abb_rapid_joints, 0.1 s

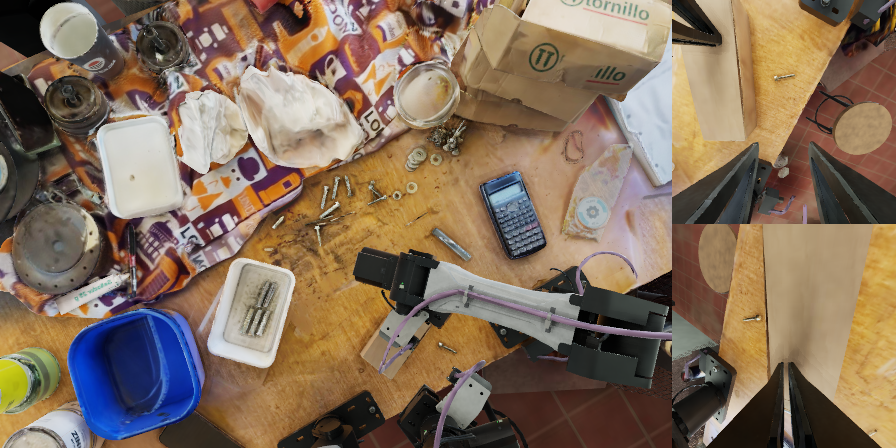R joints 45 100 58 -67 -18 -71, 113 -41 69, -43 0 -90, 83 39 -40, 4. L joints -99 63 46 -62 -5 -32, -15 35 128, 6 -19 -98, -92 -40 2, 49. Camera 302 45 948, 3 -2 -100, -51 -86 0
T_ROB_R: MoveAbsJ [45.1,99.7,58.4,-67.3,-17.9,-70.6], vmax, fine, tool0;
T_ROB_R: g_MoveTo 4.2;
T_ROB_L: MoveAbsJ [-98.9,63.3,45.6,-62.3,-5.1,-32.3], vmax, fine, tool0;
T_ROB_L: g_MoveTo 49.0;

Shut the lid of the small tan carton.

T_ROB_R: MoveAbsJ [45.3,100.3,57.4,-63.5,-17.7,-70.5], vmax, fine, tool0;
T_ROB_R: g_MoveTo 3.7;
T_ROB_L: MoveAbsJ [-99.1,63.6,45.5,-62.8,-6.0,-32.6], vmax, fine, tool0;
T_ROB_L: g_MoveTo 50.3;
